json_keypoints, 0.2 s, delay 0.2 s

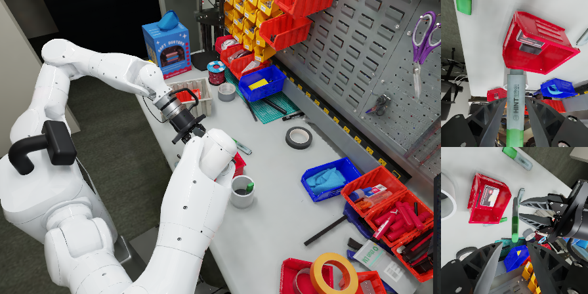R 427 -88 250, 39 58 -71, -34 81 48, 31. L 428 -31 171, 23 -74 -64, 96 26 4, 24. Camera 156 -545 902, 34 53 -78, 83 -56 -1
{"right": {"points": [379.5, -158.4, 335.0, 435.5, -109.2, 237.5, 418.2, -67.6, 262.0]}, "left": {"points": [401.1, 57.3, 247.9, 449.7, -25.4, 172.5, 406.9, -36.9, 170.5]}}

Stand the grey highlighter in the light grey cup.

{"right": {"points": [388.5, -139.9, 311.2, 439.5, -78.2, 221.2, 432.8, -62.0, 230.8]}, "left": {"points": [401.0, 57.3, 247.9, 438.0, -28.6, 171.9, 418.7, -33.8, 171.1]}}
